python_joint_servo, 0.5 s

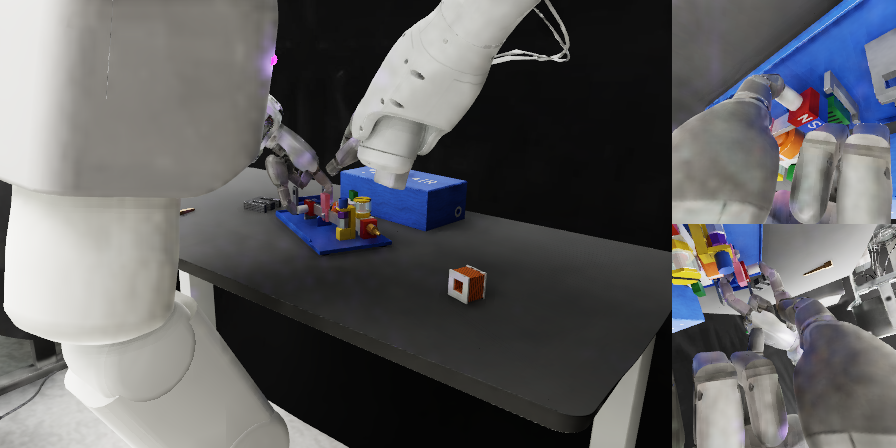R joints 95 -64 -50 118 -105 -43 -9, 308 -88 156, 10 65 -76, -92 -24 -32, 28, tips -42 -81 195, -39 -115 195, -19 -80 97, 0 -82 92, 20 -87 81. L joints 76 -42 -21 99 -111 5 -24, 372 52 43, -3 -8 -100, 92 -39 0, 45, tips -47 74 198, -45 129 199, -17 78 100, 1 80 93, 21 82 84. Camera -416 -699 347, 73 62 -30, 65 -76 0
right.servo_j([1.661, -1.122, -0.873, 2.068, -1.838, -0.756, -0.162])
right.gripper.move(0.028)
right.move_thumb(-0.042, -0.081, 0.195)
right.move_index(-0.039, -0.115, 0.195)
right.move_middle(-0.019, -0.080, 0.097)
right.move_ring(0.000, -0.082, 0.092)
right.move_little(0.020, -0.087, 0.081)
left.servo_j([1.325, -0.726, -0.375, 1.733, -1.932, 0.088, -0.411])
left.gripper.move(0.045)
left.move_thumb(-0.047, 0.074, 0.198)
left.move_index(-0.045, 0.129, 0.199)
left.move_middle(-0.017, 0.078, 0.100)
left.move_ring(0.001, 0.080, 0.093)
left.move_little(0.021, 0.082, 0.084)

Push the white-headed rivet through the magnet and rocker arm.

right.gripper.move(0.029)
right.move_middle(-0.019, -0.080, 0.096)
right.move_little(0.020, -0.088, 0.081)
left.servo_j([1.320, -0.731, -0.374, 1.746, -1.931, 0.088, -0.430])
left.gripper.move(0.047)
left.move_thumb(-0.047, 0.075, 0.198)
